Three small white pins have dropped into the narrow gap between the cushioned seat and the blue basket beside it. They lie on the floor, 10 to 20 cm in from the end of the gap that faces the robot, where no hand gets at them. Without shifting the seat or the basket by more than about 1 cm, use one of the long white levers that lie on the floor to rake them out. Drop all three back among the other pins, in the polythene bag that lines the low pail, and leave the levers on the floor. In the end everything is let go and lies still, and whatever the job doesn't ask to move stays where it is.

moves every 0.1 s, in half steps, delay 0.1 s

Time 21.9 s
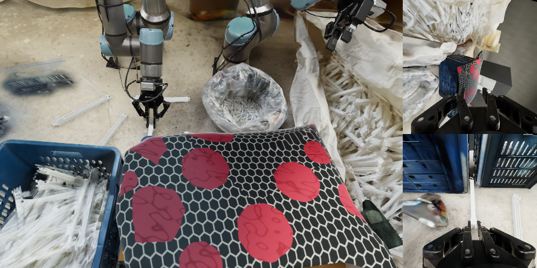C557 R466699381498580440400500504018 L593606390462536415517412455049

R495508385
R496510403
R498514435
R499518462
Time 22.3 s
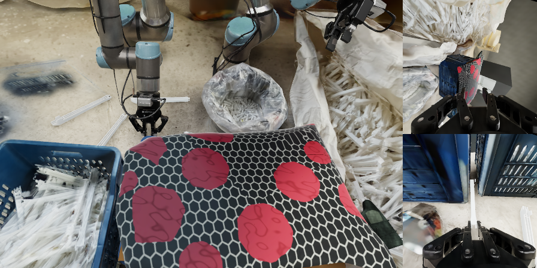C557 R465700367499579439400500502018 L593606390462536415517412455049

R501520492
R500522512
R502520532
R501522549
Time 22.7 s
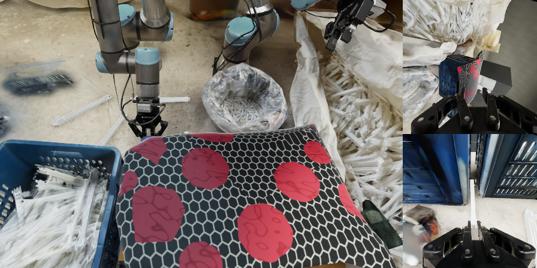C557 R465703366499579439400500502018 L593606390462536415517412455049

R500516569500502500490
R502510587502504500490
R502506601502506500490
R504500611502506500490
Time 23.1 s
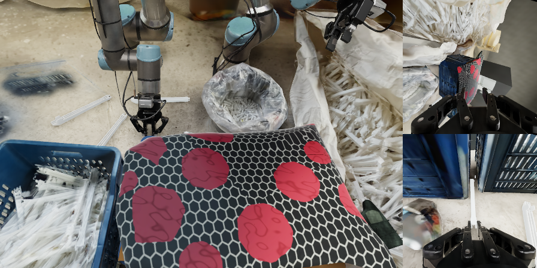C557 R465705375499580440400500503018 L593606390462536415517412455049

R509498616502506500490
R512496620
R518496621502504500490
R522496622
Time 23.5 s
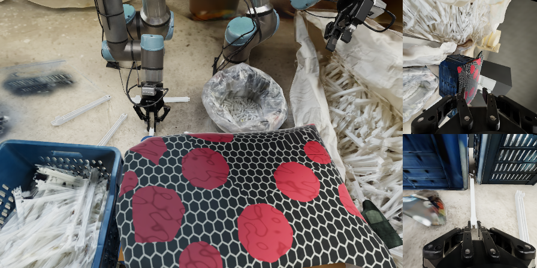C557 R466705389497580440400500505018 L593606390462536415517412455049

R526498617504502499490
R527498615
R523500593
R520500576
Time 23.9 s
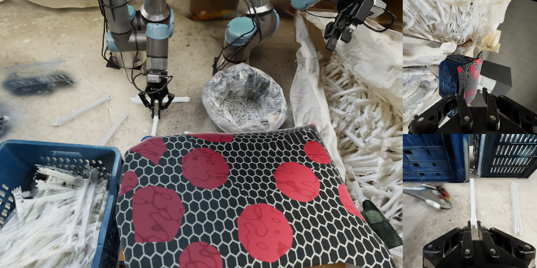C557 R470704403497581441400501506018 L593606390462536415517412455049

R513496550
R508490531
R503478518
R501468508
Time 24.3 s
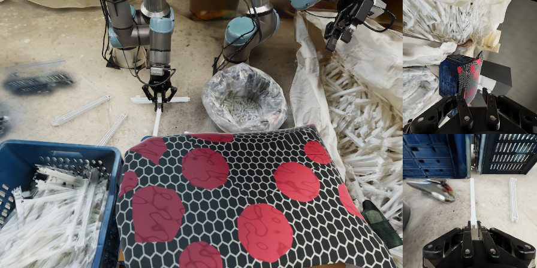C557 R471704408497581442400501506018 L593606390462536415517412455049

R501466504
R500468502
R502476500
R502484500
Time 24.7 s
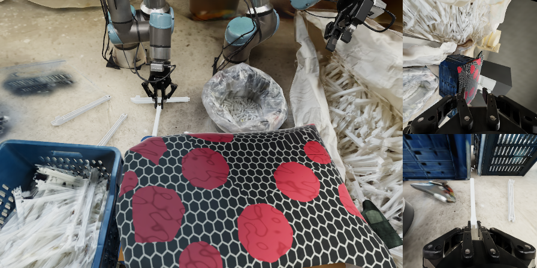C557 R471700409497581442400501506018 L593606390462536415517412455049

R502492498
R500496498
hold
hold
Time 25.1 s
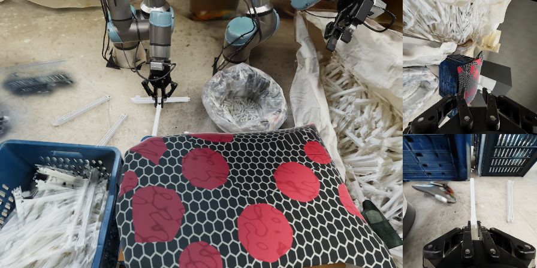C557 R471699409497581442400501506018 L593606390462536415517412455049

hold
R497498494
R492498491
R484498477502500502490
R473500464
R472500434
R471502408502498500490
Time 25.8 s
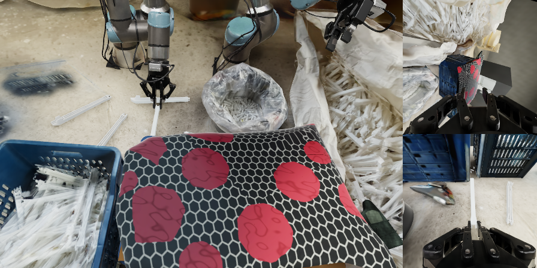C557 R469699406497582442400500506018 L593606390462536415517412455049

R477506376
R481508351500496500490
R488508344
R490508343498496500490
